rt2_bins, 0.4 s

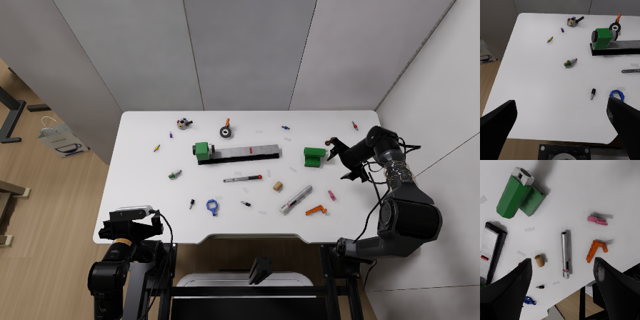R 276 -304 178, 8 22 -97, -80 -57 -20, 69. L 89 320 245, 77 4 -64, 7 -100 2, 100. Camera -126 32 1012, 46 0 -89, 0 -100 0

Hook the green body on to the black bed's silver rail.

0 188 131 91 156 172 53 78 128 128 128 128 128 128 0
